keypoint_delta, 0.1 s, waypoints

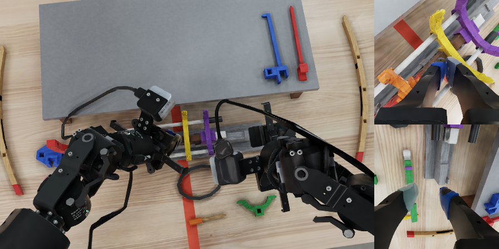R 121 719 148, -13 94 30, -19 -32 93, 28. L -19 755 177, 57 77 29, 75 -35 -56, 0. Camera 824, 0 97 26, 100 0 0

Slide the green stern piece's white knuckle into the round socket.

R504502510562499483562513477 L501500500498500500498500500
